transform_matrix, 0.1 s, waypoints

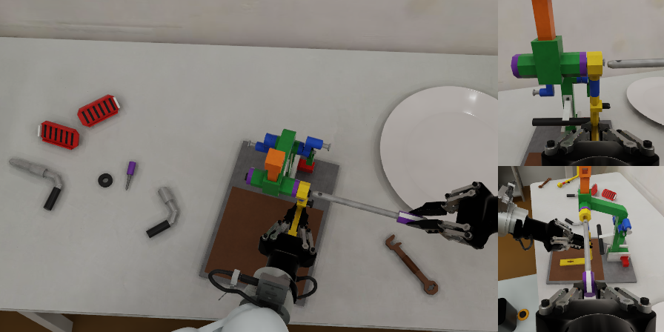R 438 -225 237, 15 69 -71, 98 -20 1, 18. L 484 -59 132, 90 -20 -40, -21 -98 0, 12. Camera 113 -1 1092, 42 3 -91, 8 -100 0
right matrix: 0.139 0.979 0.150 0.438 0.699 -0.204 0.686 -0.225 0.702 0.009 -0.712 0.237; gripper: 0.018
left matrix: 0.387 -0.212 0.897 0.484 -0.083 -0.977 -0.195 -0.059 0.918 0.002 -0.396 0.132; gripper: 0.012

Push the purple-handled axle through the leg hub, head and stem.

right matrix: 0.126 0.981 0.147 0.439 0.693 -0.193 0.694 -0.219 0.709 0.014 -0.705 0.237; gripper: 0.000
left matrix: 0.388 -0.212 0.897 0.485 -0.082 -0.977 -0.195 -0.059 0.918 0.002 -0.396 0.133; gripper: 0.000
